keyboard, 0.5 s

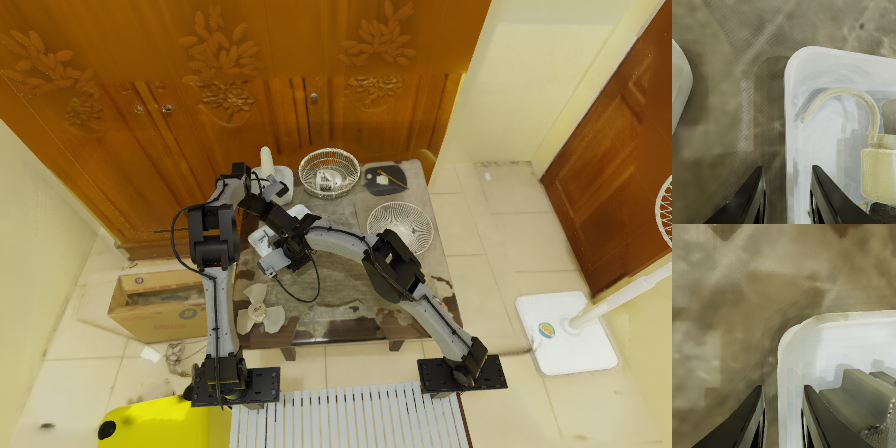R -150 935 498, -34 93 12, -61 -32 73, 23. L -175 930 663, 61 78 16, 61 -32 -73, 27. Camera 957, 0 83 56, 100 0 0

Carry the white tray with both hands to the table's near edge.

R> x1 L> f1 s1
